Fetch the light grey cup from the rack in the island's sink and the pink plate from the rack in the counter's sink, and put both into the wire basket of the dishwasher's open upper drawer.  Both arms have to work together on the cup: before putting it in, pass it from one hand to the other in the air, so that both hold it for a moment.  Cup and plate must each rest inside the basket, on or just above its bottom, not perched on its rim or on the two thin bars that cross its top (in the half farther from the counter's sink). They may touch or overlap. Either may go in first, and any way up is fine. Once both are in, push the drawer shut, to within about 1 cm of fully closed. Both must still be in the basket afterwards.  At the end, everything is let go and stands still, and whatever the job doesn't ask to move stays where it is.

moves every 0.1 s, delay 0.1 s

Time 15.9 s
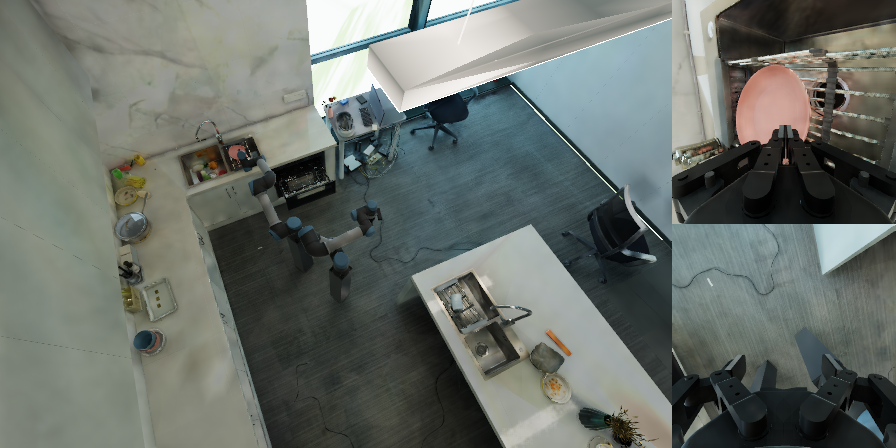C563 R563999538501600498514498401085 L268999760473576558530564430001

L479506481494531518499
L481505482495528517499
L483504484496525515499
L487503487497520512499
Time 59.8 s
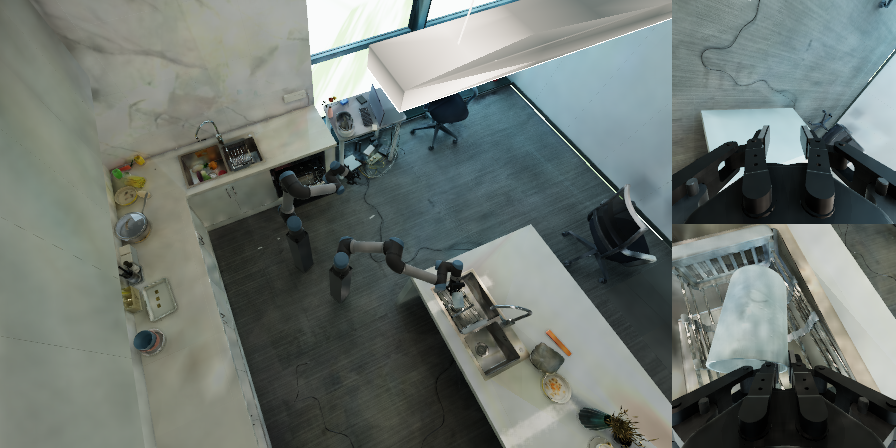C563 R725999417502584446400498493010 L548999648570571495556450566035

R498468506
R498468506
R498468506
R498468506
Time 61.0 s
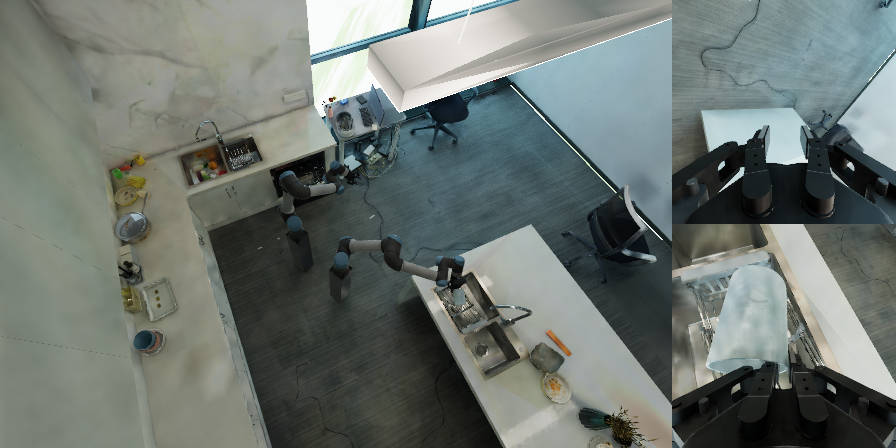C563 R723999419502584446400498493010 L548999648570571495556450566035

R502489503
R502493502
R501497501
hold
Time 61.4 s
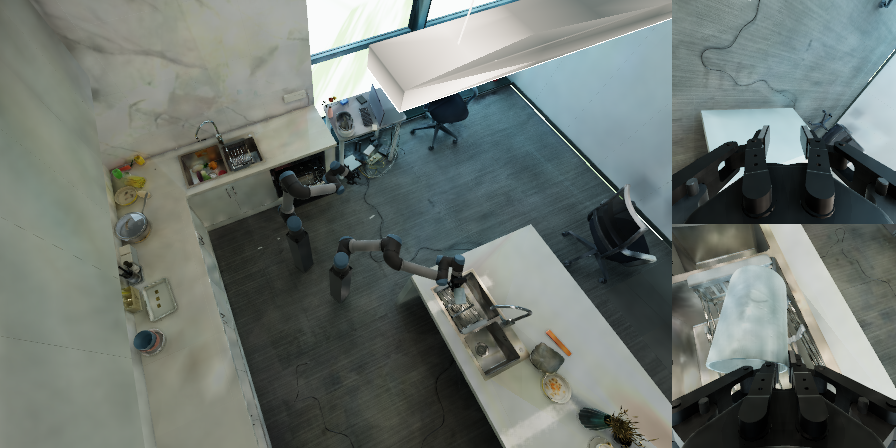C563 R723999419503584446400499493010 L548999648570571495556450566035

hold
R500503500
R500503499
R500503499
R500503500
R500503500
R500503500
R500503500
R500503500
R500502500
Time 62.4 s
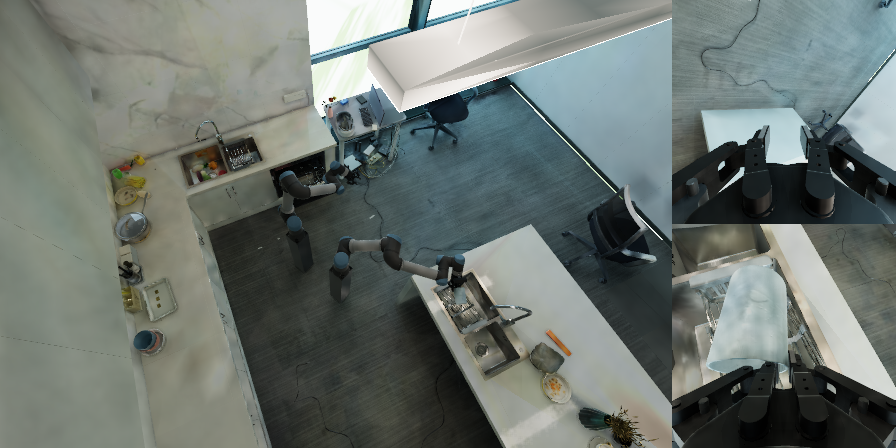C563 R723999420503584446400500493010 L548999648570571495556450566035

hold
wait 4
R501500507501499499490
R505503529504497498490
R509507564508494496490
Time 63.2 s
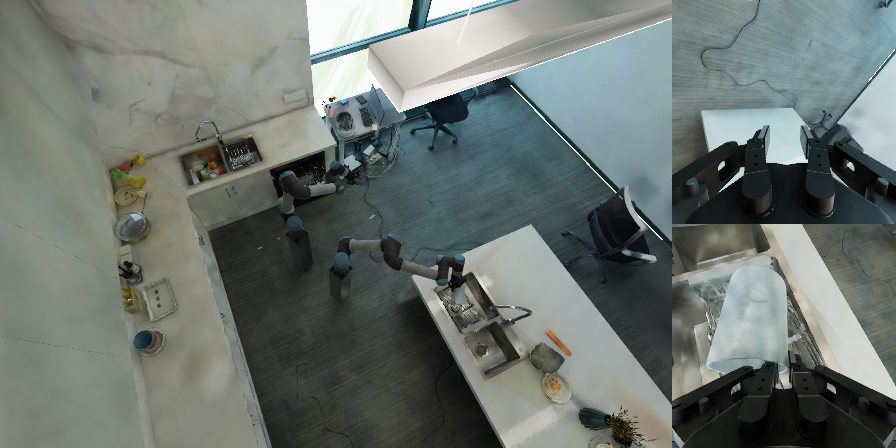C563 R723999420503584446400499493010 L548999648570571495556450566035

R512510607513489493490
R511513654519485491490
R508509632516487492490
R499510666520483491490
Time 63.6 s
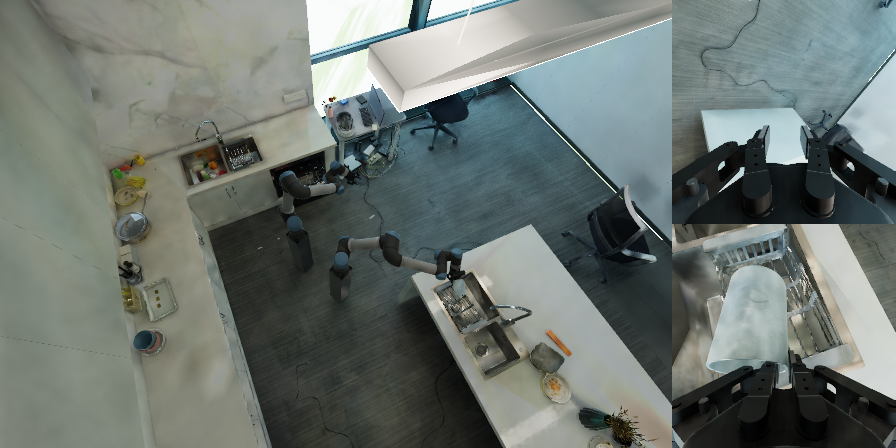C563 R726999442511589455401505486010 L548999648570571495556450566035

R496506626515487493490
R484507666521483492490
R484503629516487494490
R466504675523482494490
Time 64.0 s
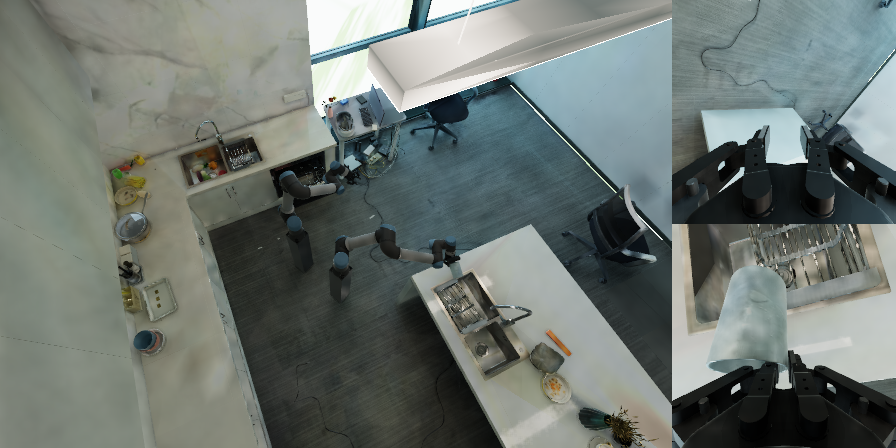C563 R725999477521593471404513475010 L548999648570571495556450566035

R470501637518486495490
R475499603514489497490
R453498642519484497490
R460497611515488497490
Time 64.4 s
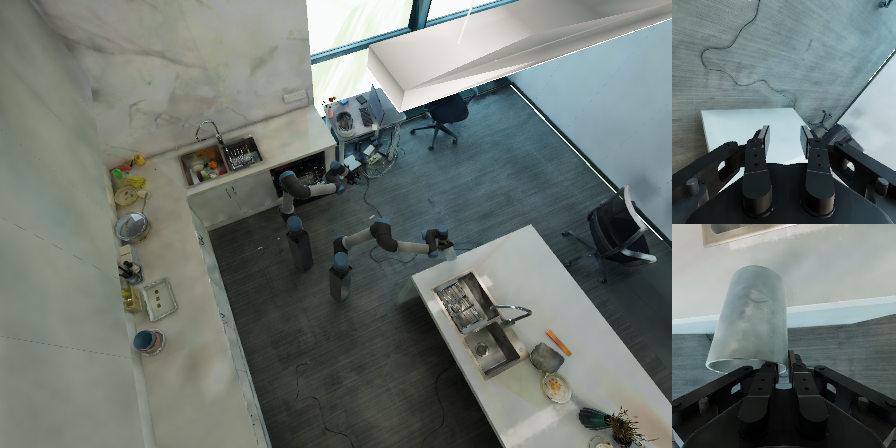C563 R717999513527596489409522466010 L548999648570571495556450566035

R426496667524481498490
R437495634520484498490
R449495602515488499490
R416492636521483500490
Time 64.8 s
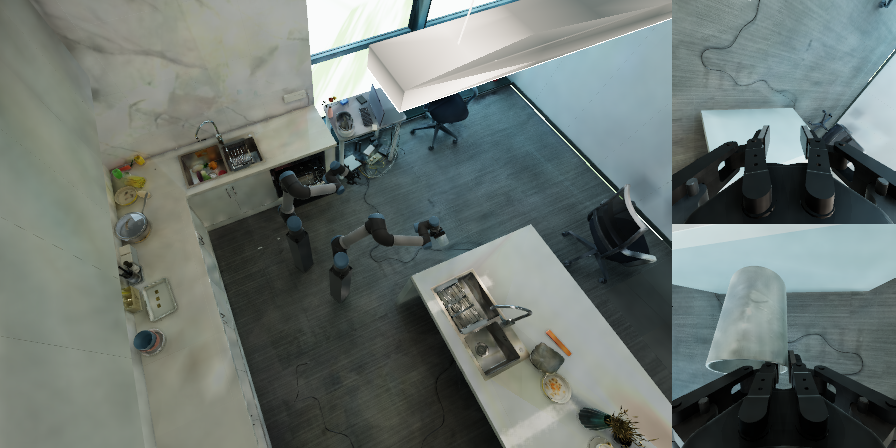C563 R705999543528596507413528459010 L548999648570571495556450566035

R431493605516486500490
R443493584513489500490
R404489619520483502490
R421490594516486502490
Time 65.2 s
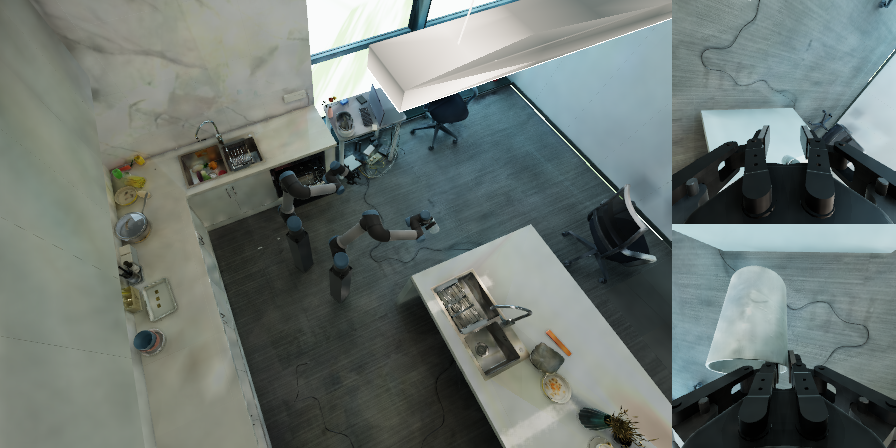C563 R687999571525594524419534453010 L548999648570571495556450566035

R370484633524479505490
R392486604519483504490
R415488577514487503490
R377483593519482505490
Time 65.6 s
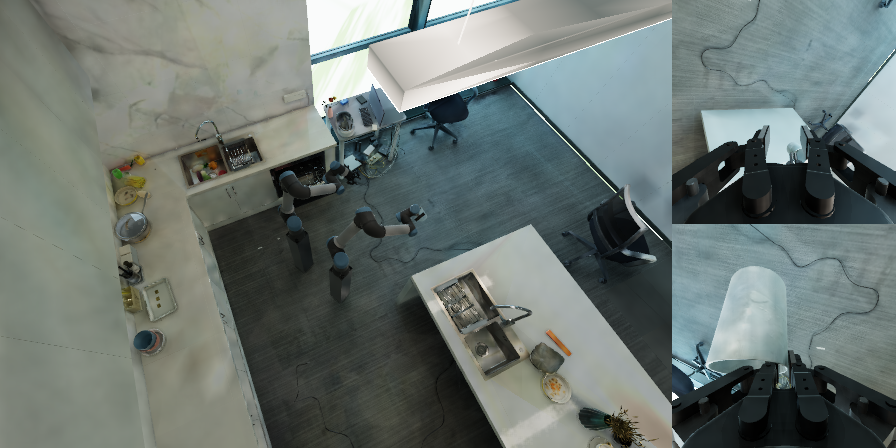C563 R661999598517589543425540448010 L548999648570571495556450566035

R402485570515486504490
R351479591521479508490
R379482569517483506490
R407485550513487505490
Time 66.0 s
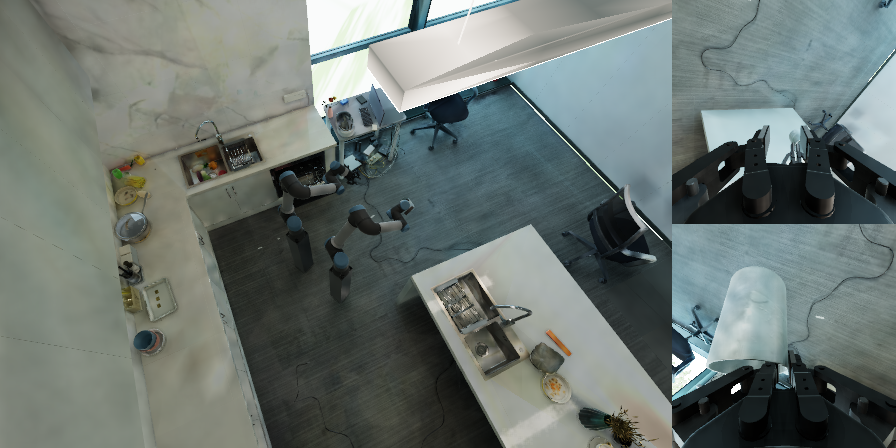C563 R634999617506583556430544443010 L548999648570571495556450566035

R375480555516483507490
R402483540512487506490
R359477547517481509490
R387481534513485508490
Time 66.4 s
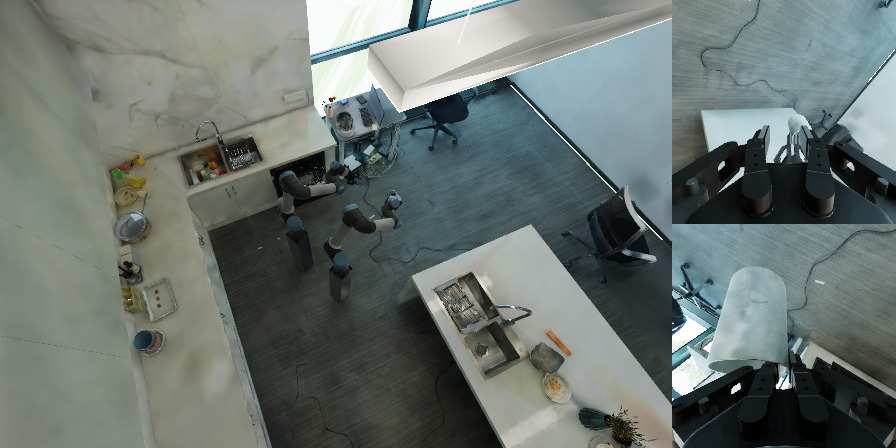C563 R611999627496577564434546441010 L548999648570571495556450566035

R359476533516481510490
R392481522512485508490
R375478518513483509490
R372477511513482510490
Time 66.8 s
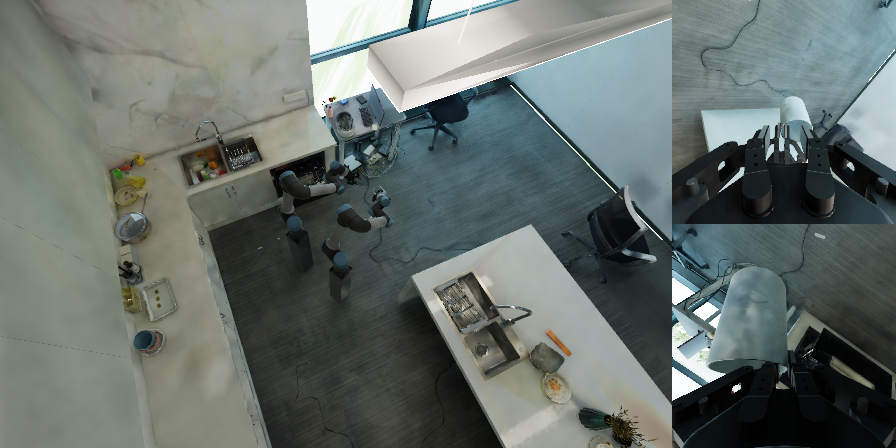C563 R578999636479567571439548437010 L548999648570571495556450566035

R398481507510486508490
R405482502509487507490
R428485499507490506490
R450489498505493504490
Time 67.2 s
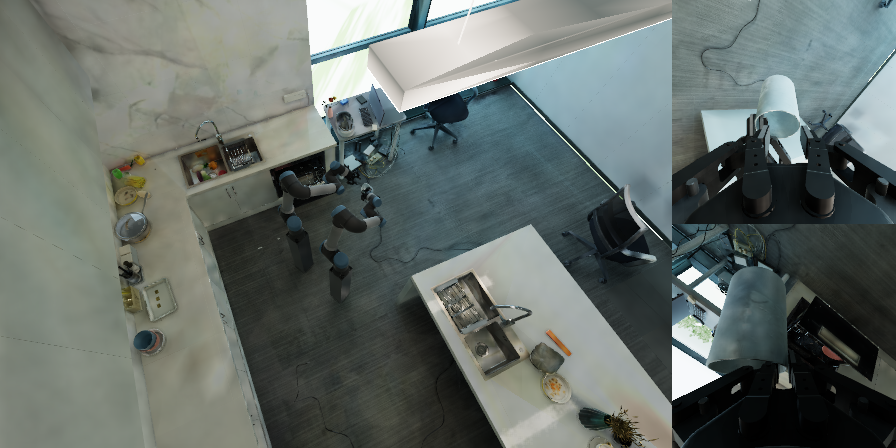C563 R553999637466559573444549434010 L548999648570571495556450566035

R468492498503496502490
R482495498502498501490
R490496499
R495497499
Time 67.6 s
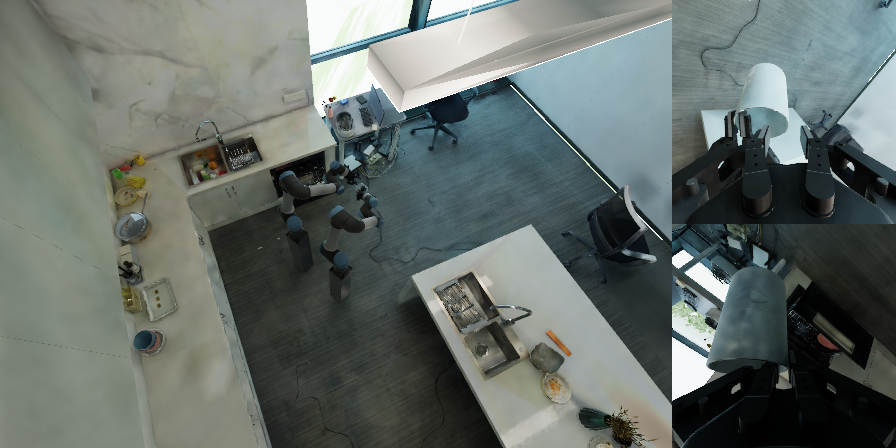C563 R546999637462557573445550433010 L548999648570571495556450566035

R496497499
R498497499
R498498499
hold
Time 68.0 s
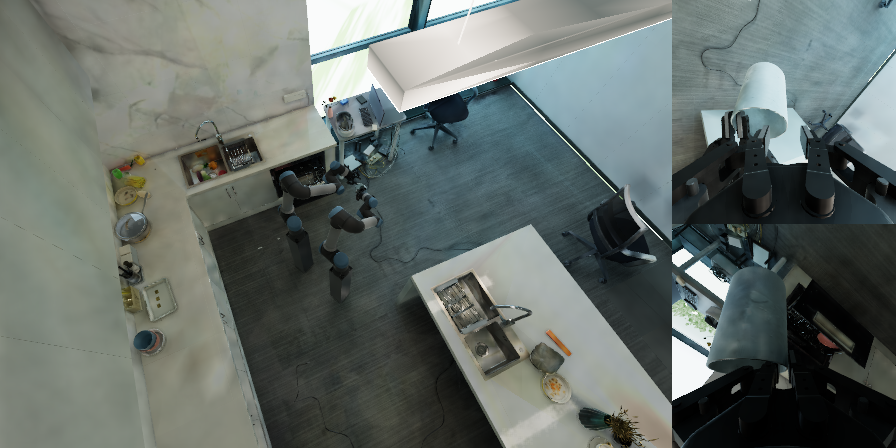C563 R545999637462556573445550433010 L548999648570571495556450566035

hold
hold
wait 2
L504504500500499500494
L507509500500499500494
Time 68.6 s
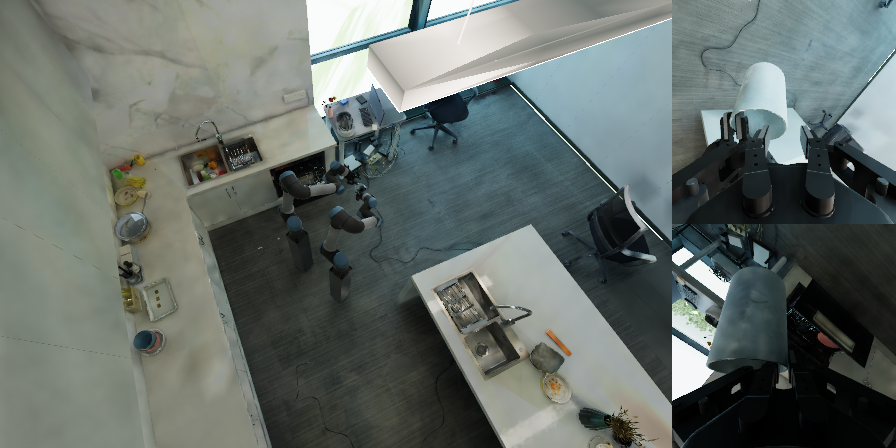C563 R545999636462556574445550433010 L548999648570571495555450566035

L511512499501499501494
L513515499
L513516499
L513515499501499501500
